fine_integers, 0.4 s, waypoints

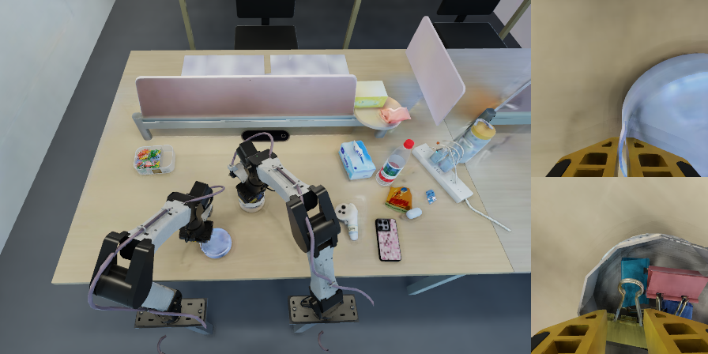R 360 -3 80, 7 23 -97, 68 -72 -12, 22. L 220 157 45, -2 1 -100, -15 -99 0, 3. Camera -116 -40 979, 52 -2 -85, -2 -100 1
36020,-345,7978,-27447,-10651,-2274,2180,22040,15717,4458,-31270,2290,265,292

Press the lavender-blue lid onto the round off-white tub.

35262,-3022,12460,-25000,-11198,-5893,2190,22282,15666,10045,-31294,2345,255,0
